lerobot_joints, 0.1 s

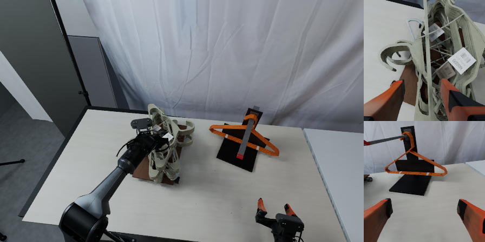R joints -2 0 -1 0 21 7, 178 -305 180, 97 -6 -24, -9 -99 -12, 100. L joints -16 86 -78 20 60 -44, 367 212 253, 55 12 -82, 26 -97 3, 51. Camera -95 46 946, 66 4 -75, 9 -100 2
{"right_j1.pos": -2.1, "right_j2.pos": -0.3, "right_j3.pos": -0.5, "right_j4.pos": -0.2, "right_j5.pos": 21.1, "right_j6.pos": 7.4, "right_grip.pos": 100, "left_j1.pos": -16.3, "left_j2.pos": 85.9, "left_j3.pos": -77.8, "left_j4.pos": 19.6, "left_j5.pos": 60.3, "left_j6.pos": -43.9, "left_grip.pos": 51}

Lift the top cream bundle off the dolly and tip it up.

{"right_j1.pos": -2.1, "right_j2.pos": -0.3, "right_j3.pos": -0.5, "right_j4.pos": -0.2, "right_j5.pos": 21.1, "right_j6.pos": 7.4, "right_grip.pos": 100, "left_j1.pos": -17.3, "left_j2.pos": 89.4, "left_j3.pos": -81.8, "left_j4.pos": 19.7, "left_j5.pos": 63.3, "left_j6.pos": -45.0, "left_grip.pos": 50}
